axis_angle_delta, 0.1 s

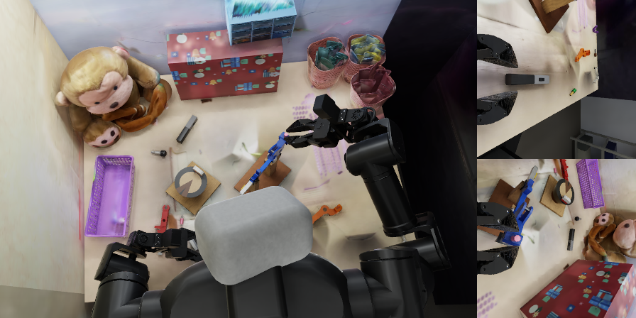R 471 -162 196, 29 66 -69, 91 -41 -1, 23. L 191 79 35, -9 -86 -50, -99 11 -2, 38. Camera 6 15 1266, 35 -2 -93, -10 -99 -2

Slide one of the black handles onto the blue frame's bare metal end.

right position: 0.0 0.0 0.0; rotation: -0.76 -0.65 -0.05 0.1; gripper: 2.4
left position: -0.2 -1.6 -0.7; rotation: 0.76 -0.15 0.63 0.1; gripper: 3.8
